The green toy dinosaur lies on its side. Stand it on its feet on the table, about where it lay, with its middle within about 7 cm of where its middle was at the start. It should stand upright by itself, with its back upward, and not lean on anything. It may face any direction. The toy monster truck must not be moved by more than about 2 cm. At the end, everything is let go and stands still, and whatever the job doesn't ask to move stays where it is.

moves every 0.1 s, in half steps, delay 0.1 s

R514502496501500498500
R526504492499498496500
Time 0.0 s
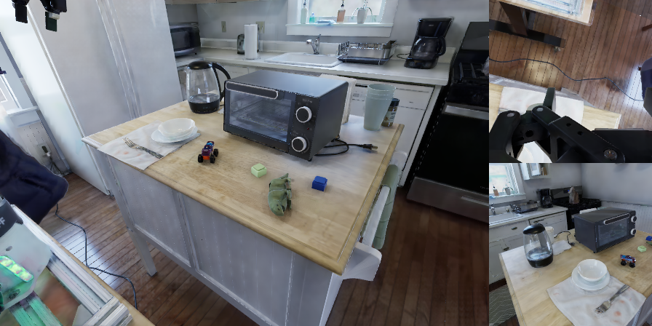C532 R379508412473594480408481534088e377439310

R567512478499496491500
R602518467498494487500
R639528452498492482500
R658536444498492480500
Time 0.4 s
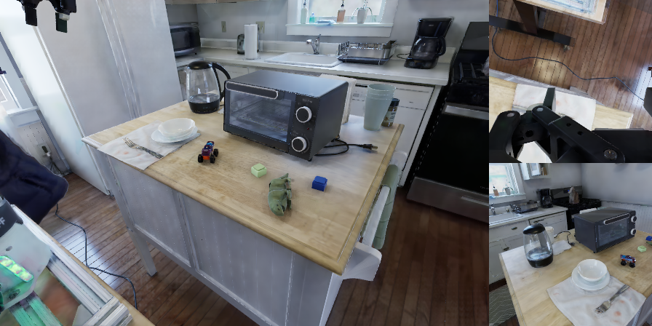C532 R388510410478595478407486533088e377439310

R667542438499492478500
R669546439499490478500
R667550438499490477500
R662554439499490477500
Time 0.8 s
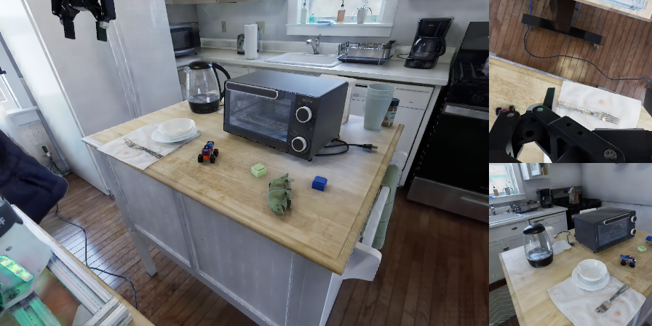C532 R414516403489596475405497530088e378439310

R662558441499488477500
R660562440499488478500
R658568444499488478500
R660574446499488478500
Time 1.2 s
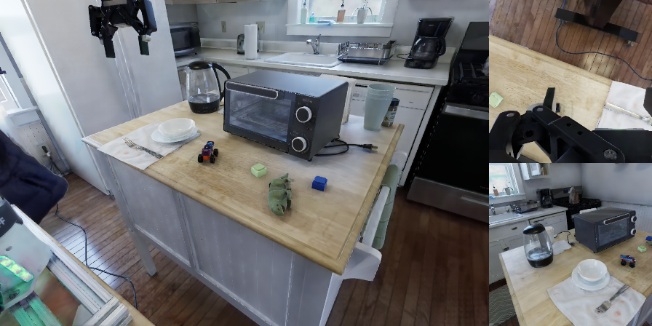C532 R439525394502597474404509526088e379439310

R659580448497488478500
R657582448496488480500
R655586449494488479500
R652590450494490479500
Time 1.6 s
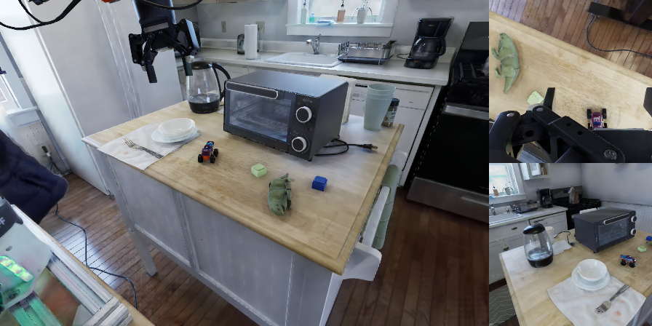C532 R464536386514595473405520522088e383438314

R649596451494490479500
R647602453494488479500
R644608454495488477500
R640612454495488477500
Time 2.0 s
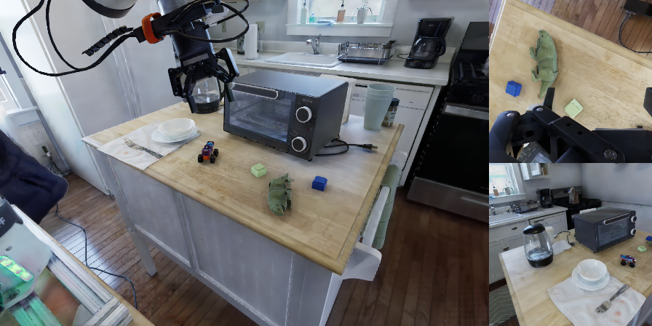C532 R487550378527592472407532517088e391438322

R628614459495492477500
R616614463495492477500
R598600472496494480500
R585586480498496482500
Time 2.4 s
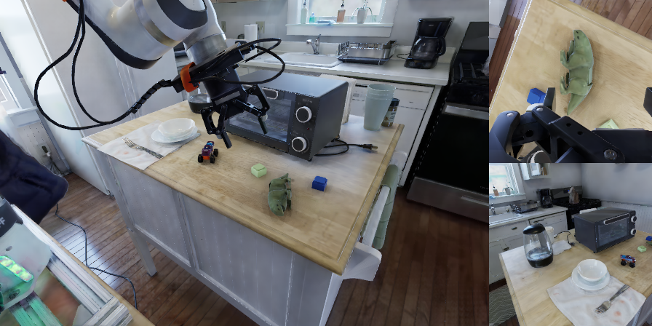C532 R504567371539588472410543511088e403441332

R566560491498498487500
R552540496498498489500
R537518502499498491500
R527504503500500494500
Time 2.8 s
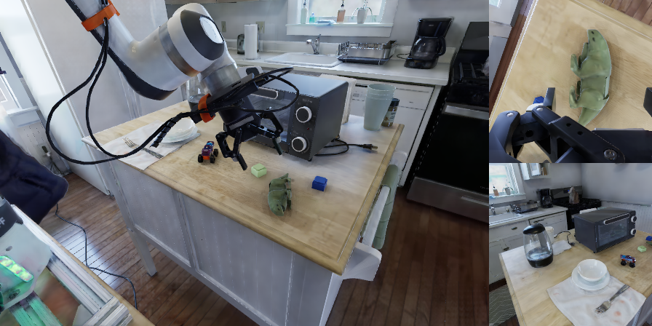C532 R512578368544585471413548508088e413445338

R518496502
R516494501
R515494501
R513496500
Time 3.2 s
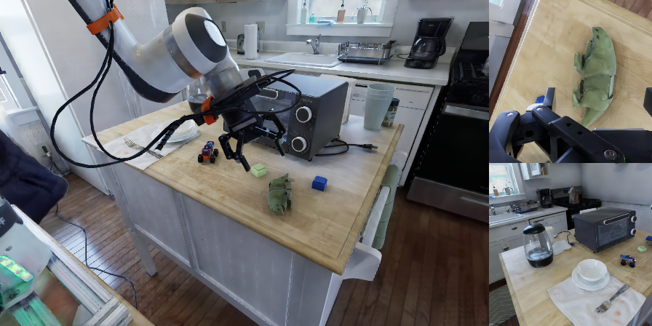C532 R513578368545585471413549508088e414445340

R511496499
R506500500
hold
hold
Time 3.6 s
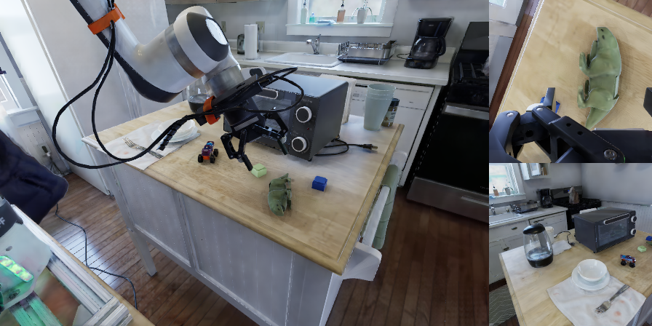C532 R515578368546584471414550509088e414445340

hold
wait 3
R497504497
R494512494500502500500
R497532484500506500500
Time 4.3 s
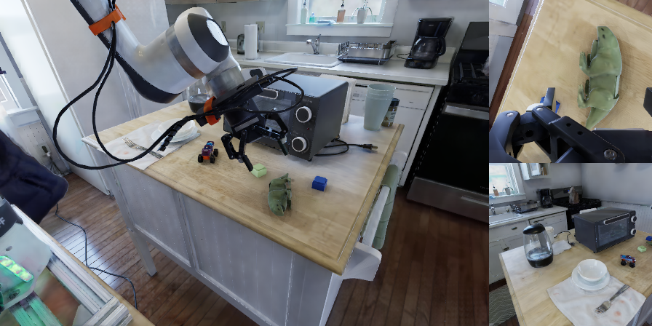C532 R515578368546584471414550509088e415446340

R500548475500510500500
R508562471499510502500
R515564474499508502500
R518550483
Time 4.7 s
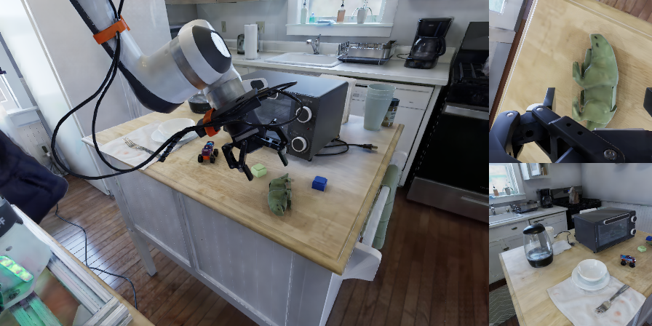C532 R515584365545584469414550512088e418448342

R523542487
R523536489
R521532488
R516522491
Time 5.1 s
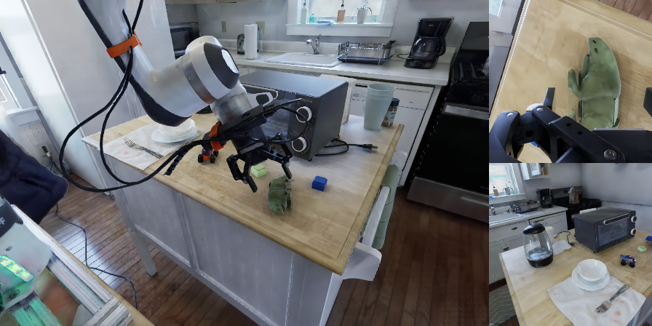C532 R517591363544584468414550513088e422451346

R513520492
R511516491
R511516491
R509514492
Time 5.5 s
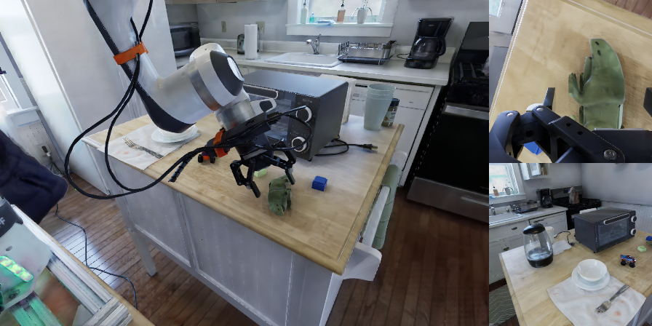C532 R519594362544584468414550513088e425453347

R509514492
R508512494
R508512494
R508512494
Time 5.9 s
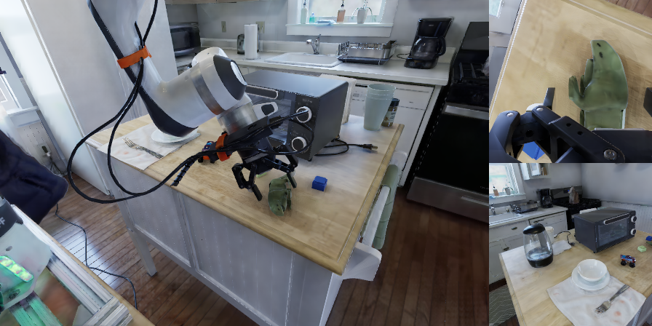C532 R520596361544584468414550513088e426454348

R506510494
R504506495
R503504497
R501502496
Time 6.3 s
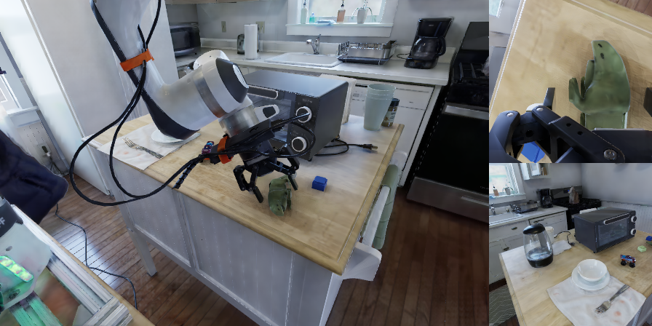C532 R521597361544584468414550513088e427455349

hold
hold
hold
hold
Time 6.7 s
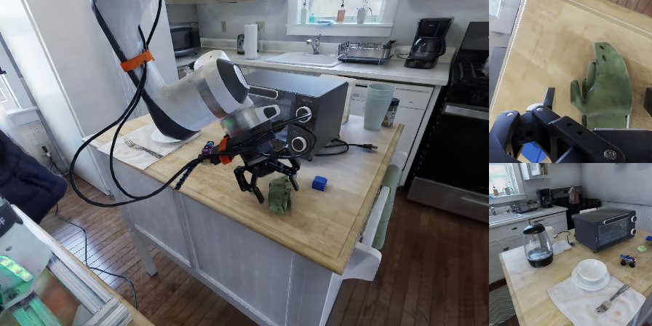C532 R521597360544584468414550513088e427455348

hold
R499500504
hold
hold
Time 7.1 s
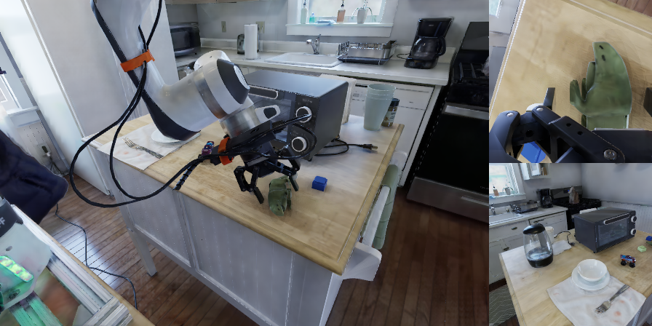C532 R521597360544584468414550513088e427455348

hold
hold
R500500500500500500460
R500500500500500500460
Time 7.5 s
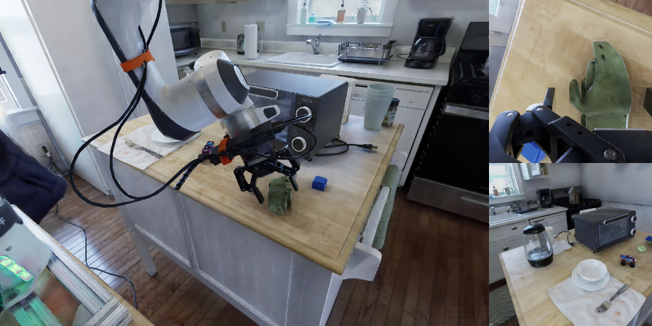C532 R521597360544584468414550513086e427455348

R500500500500500500460
R500500500500500500460
R500500500500500500460
R496494499500500500460
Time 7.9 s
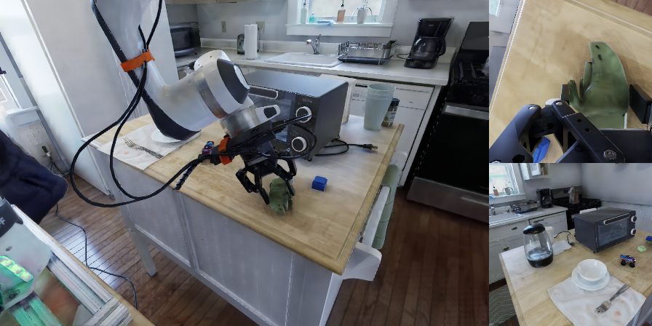C532 R521597360544584468414550513062e427455348

R496494499500500500460
R496494499500500500460
R496494499
R496494499
R496494499
R496494499
R497488497
R497480497501502503490
R495474496504506514490
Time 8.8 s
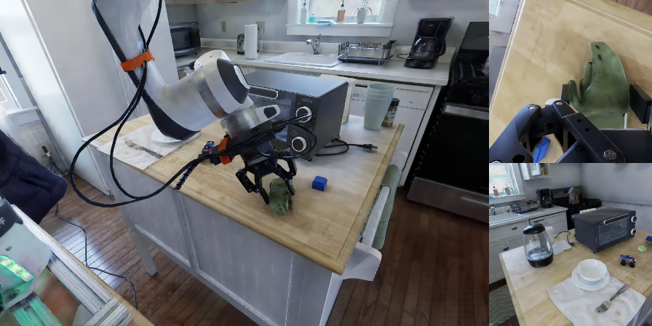C532 R521597360544584469414550513062e427455348

R491468495506512527490
R487468496506516538490
R488470498507516542490
R489476501511516544490
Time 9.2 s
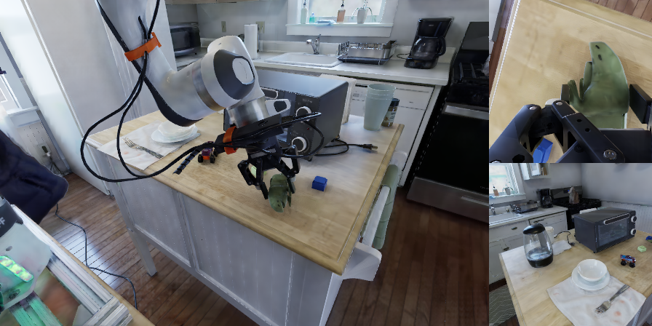C532 R520593360531590469410538522062e427453344

R490482503512516546490
R490488503514516547490
R494492506516516546490
R496498511516516546490
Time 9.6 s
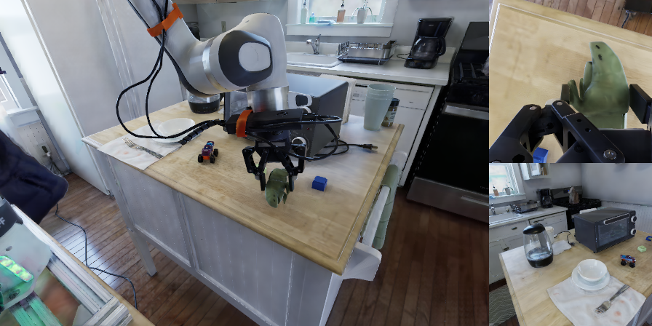C532 R518589359507596473407516532062e428453340

R498506512518518546490
R501512515521518545490
R502516518523518546490
R504518518525518544490
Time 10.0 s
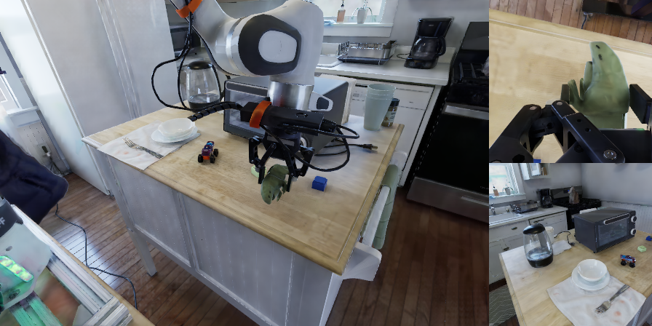C532 R516587359484597481410493542062e433456338

R504518520525518544490
R504518520528518543490
R506518521528518543490
R505518523530518542490
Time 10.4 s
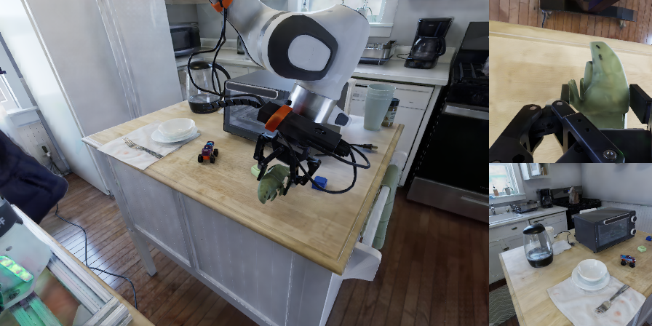C532 R514587359463593494418470549062e441462335

R507520523530518542490
R507520523533520541490
R507522523533520539490
R507522522536520537490
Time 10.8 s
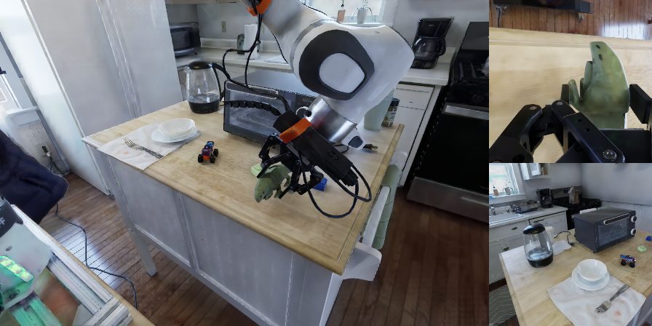C532 R513587360445583511432448552062e449470332

R507522522536518537490
R509524522533516532490
R510526520529514527490
R510526520521510518490
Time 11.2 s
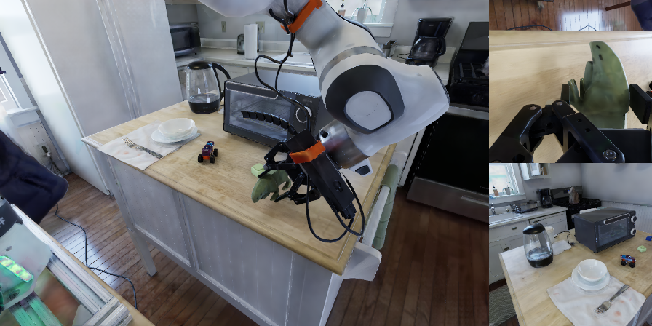C532 R512589361434570528447430549062e456480327

R508524520515506511490
R508516520510502508490
R507510517509500505490
R506506515507500504490
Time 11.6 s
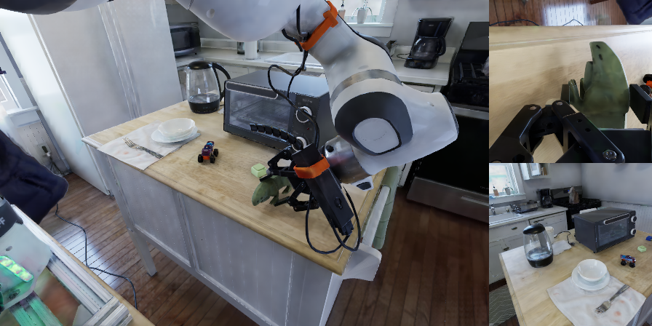C532 R512591362432565534453425547062e459485325

R506506513507500504490
R504508512505500504490
R502510511505502504490
R503510510
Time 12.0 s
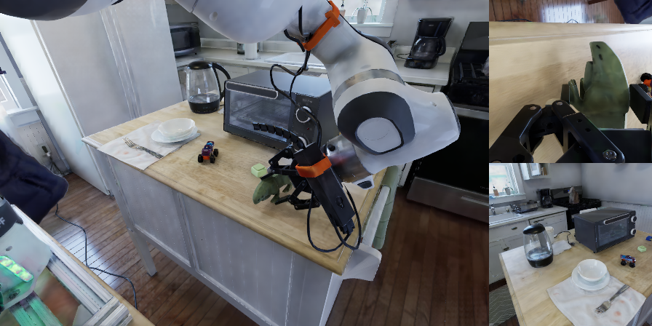C532 R513591362431564534453425546062e459486325

R502508507
R501504503
hold
hold
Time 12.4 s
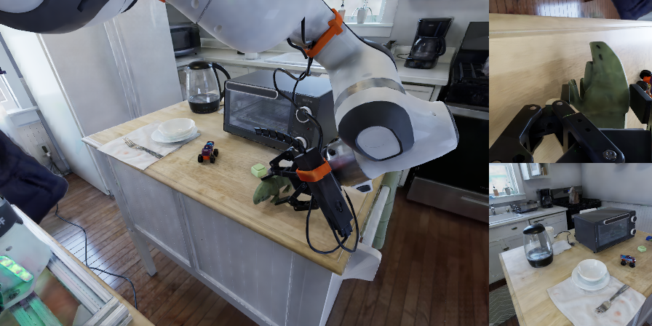C532 R513592364430562536455423545062e460489325

hold
hold
hold
hold
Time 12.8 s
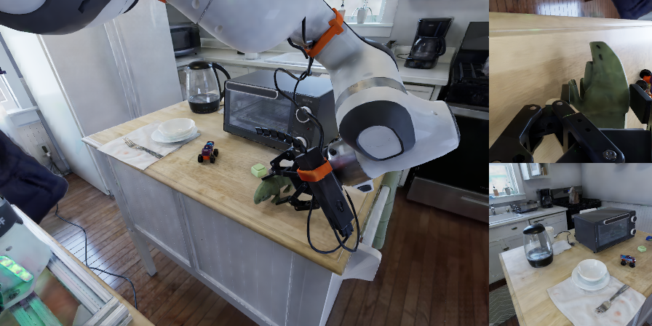C532 R513592364431562536454423545062e460489325

hold
hold
hold
hold
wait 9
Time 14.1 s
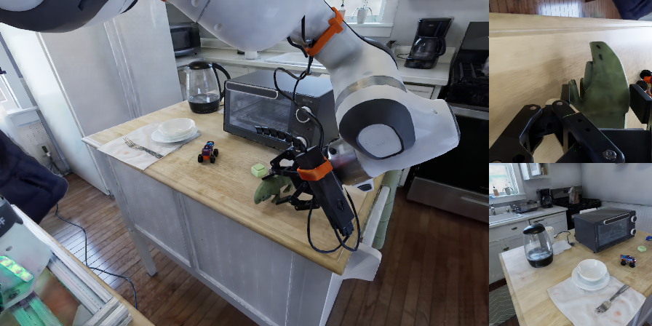C532 R513592364431562536454423545062e460489325

hold
hold
hold
hold
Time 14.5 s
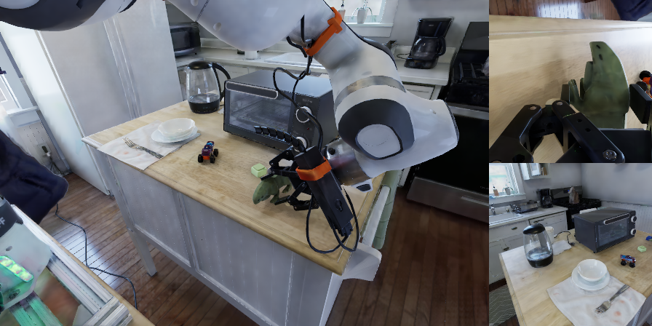C532 R513592364430562536454423545062e460488325

R502506501
R502510501
R502514501
R502516501
R504516501
R506516502
R508514503501500498514
R508514503501500498513
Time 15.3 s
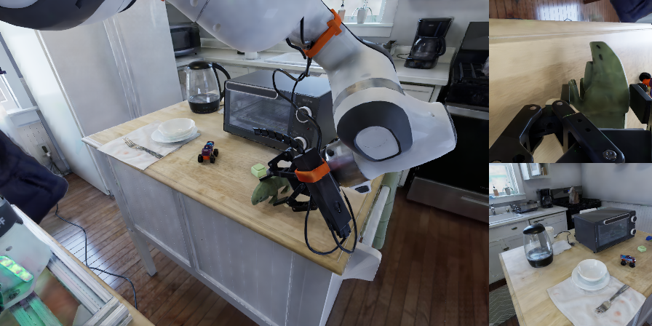C532 R512592363430562536455423545062e460488325

R508514503501500498513
R508514503501500498507
R508514503
R508512503
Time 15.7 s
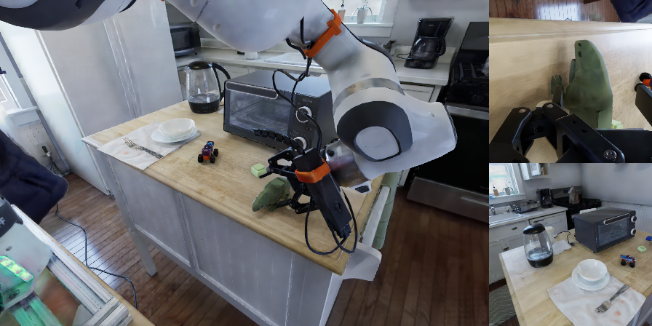C532 R512593363430562536454423544075e460488325

R506510502
R506508502
R506504502
R506500502
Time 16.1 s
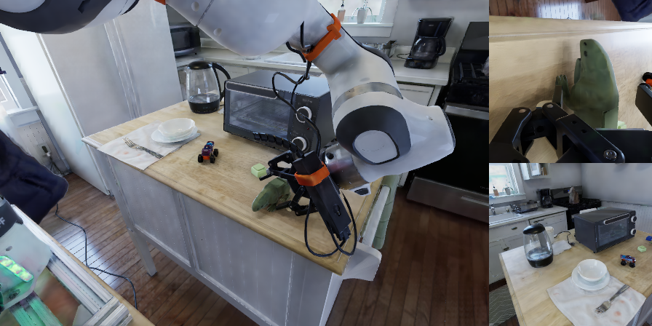C532 R512594363430562536454423544075e460489325

R506498502
R504496501500500500513
R502494501500500500513
R505488497500500500510
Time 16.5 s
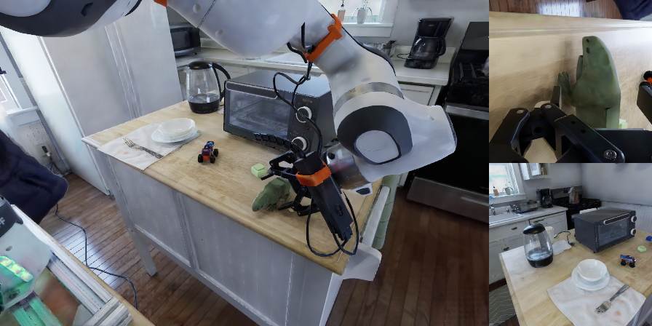C532 R513594363431563536454423544082e461489325

R508482494
R521466488
R530452479
R542434470
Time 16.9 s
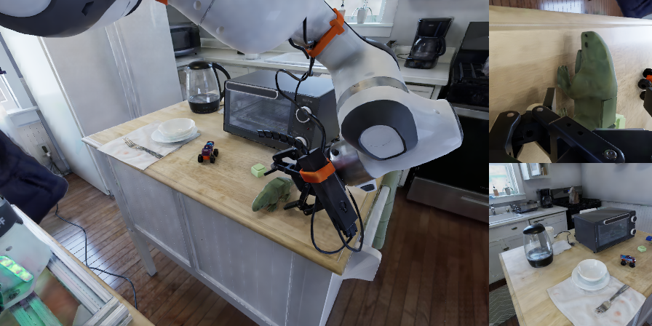C532 R516592363432563536452424544088e461490325

R551424462
R551418462496502505500
R548418464496502505500
R537436470494502504500
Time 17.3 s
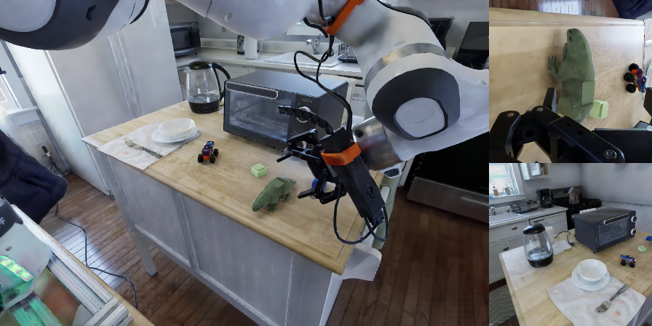C532 R523580360432563537452423543088e462492323

R529454478494502504500
R516478484494500504500
R506492487496500505500
R501500490496502505500
